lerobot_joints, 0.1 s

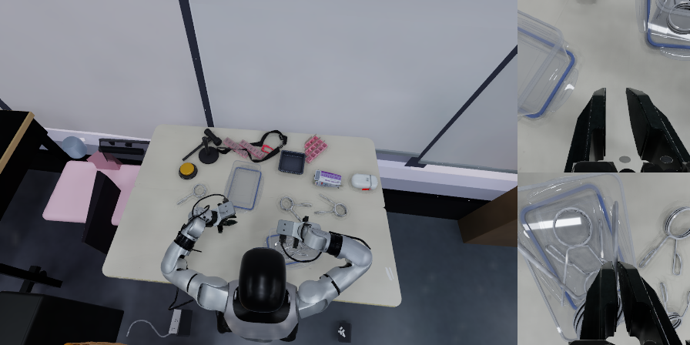R joints -82 -70 55 -39 58 79 30, 247 -104 126, 23 25 -94, 97 -12 21, 5. L joints -38 62 -18 -11 -26 44 -63, 295 122 103, 22 -68 -70, -95 -32 2, 18. Camera -98 10 1175, 49 3 -87, 6 -100 1
{"right_j1.pos": -82.3, "right_j2.pos": -69.6, "right_j3.pos": 54.9, "right_j4.pos": -39.2, "right_j5.pos": 57.7, "right_j6.pos": 79.5, "right_j7.pos": 30.4, "right_grip.pos": 6, "left_j1.pos": -38.2, "left_j2.pos": 61.5, "left_j3.pos": -18.3, "left_j4.pos": -10.9, "left_j5.pos": -26.4, "left_j6.pos": 44.3, "left_j7.pos": -63.2, "left_grip.pos": 22}

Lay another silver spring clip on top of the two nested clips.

{"right_j1.pos": -82.0, "right_j2.pos": -69.9, "right_j3.pos": 55.5, "right_j4.pos": -38.7, "right_j5.pos": 56.9, "right_j6.pos": 78.3, "right_j7.pos": 31.1, "right_grip.pos": 0, "left_j1.pos": -38.2, "left_j2.pos": 61.5, "left_j3.pos": -18.3, "left_j4.pos": -10.9, "left_j5.pos": -26.4, "left_j6.pos": 44.3, "left_j7.pos": -63.2, "left_grip.pos": 22}
